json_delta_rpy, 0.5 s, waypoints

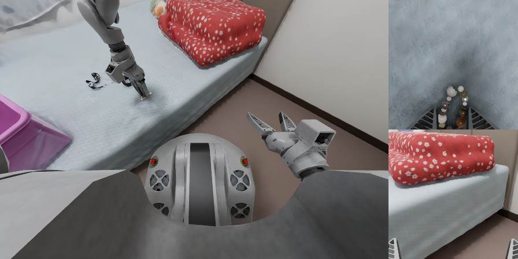R 287 -258 121, 94 0 -34, 0 -100 1, 119. L 508 318 15, 0 0 -100, 46 89 0, 31. Base. Head 0 62. Camera 35 25 482, 46 0 -89, 0 -100 0

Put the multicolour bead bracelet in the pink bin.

{"right": {"position": {"x": 0.0, "y": 0.0, "z": -0.1}}, "left": {"position": {"x": -7.4, "y": 6.0, "z": 42.5}, "rotation": {"roll": 0.0, "pitch": -0.3, "yaw": 1.6}, "grip": 0.17}, "head": {"pan": 0.0, "tilt": -0.1}}
